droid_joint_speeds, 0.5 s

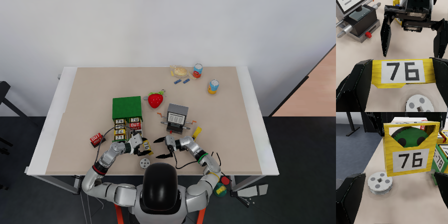R joints -54 -40 54 15 50 -3 64, 255 42 100, -22 96 -20, 98 22 -1, 79. L joints -22 66 3 -34 -56 48 -42, 258 86 143, 35 -81 -48, -92 -40 1, 62. Camera -108 -15 1107, 51 1 -86, 5 -100 2

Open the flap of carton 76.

[0.00, 0.00, 0.00, 0.00, 0.00, 0.00, 0.00, 0.05, -0.07, -0.01, -0.16, 0.09, 0.13, -0.18, -0.26, 0.30]
